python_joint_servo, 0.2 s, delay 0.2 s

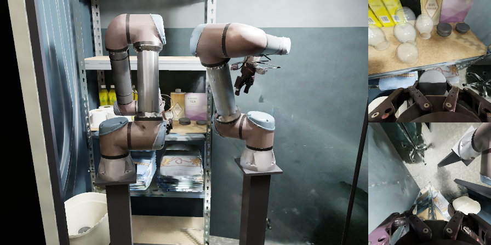R joints 51 -120 124 -96 -76 -78, 351 -333 250, 19 17 -97, -65 76 1, 87. L joints -96 -106 -141 3 82 195, 453 86 19, 41 -18 -89, -38 -93 1, 77. Camera -1136 181 546, 95 -13 -28, -14 -99 0
right.servo_j([0.891, -2.093, 2.160, -1.674, -1.325, -1.367])
right.gripper.move(0.087)
left.servo_j([-1.681, -1.847, -2.464, 0.054, 1.439, 3.399])
left.gripper.move(0.077)

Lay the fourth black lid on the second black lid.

right.gripper.move(0.088)
left.servo_j([-1.851, -1.977, -2.145, -0.050, 1.343, 3.498])
left.gripper.move(0.038)
